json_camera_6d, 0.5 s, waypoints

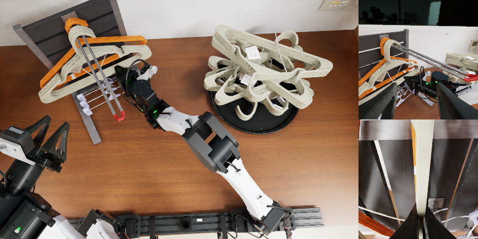R -217 -179 875, -63 -71 31, 0 40 92, 6. L -271 11 542, 35 -85 39, 94 29 -20, 47. Camera 900, -1 -36 -93
{"right": {"position": [-0.217, -0.179, 0.875], "rotation": [0.773, -0.583, 0.250, 0.001, 0.395, 0.919], "gripper": 0.006}, "left": {"position": [-0.271, 0.011, 0.542], "rotation": [-0.057, -0.439, -0.897, 0.936, 0.289, -0.202], "gripper": 0.047}}

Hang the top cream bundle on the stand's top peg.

{"right": {"position": [-0.225, -0.193, 0.887], "rotation": [0.773, -0.586, 0.244, -0.002, 0.382, 0.924], "gripper": 0.000}, "left": {"position": [-0.271, 0.012, 0.541], "rotation": [-0.056, -0.442, -0.895, 0.935, 0.292, -0.203], "gripper": 0.046}}
